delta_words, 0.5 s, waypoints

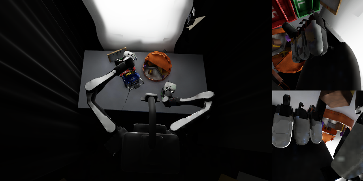R 277 1164 374, -32 93 18, -52 -1 -86, 53, tips 29 115 76, 32 37 83, 25 75 10, 40 75 -2, 55 74 -17. L -38 1022 547, 41 88 -25, -1 27 96, 35, tips 34 -104 70, 35 -44 72, 16 -73 11, 30 -72 -4, 44 -72 -18. Camera 1192, 1 95 31, 100 -2 0

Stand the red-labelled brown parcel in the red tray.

R left 20 up 50 away 40 tipnear 2 ccw 19 tipright 3 open 9t500501500i500501500 L right 1 up 1 tipaway 0 open 6t500500500i500499500
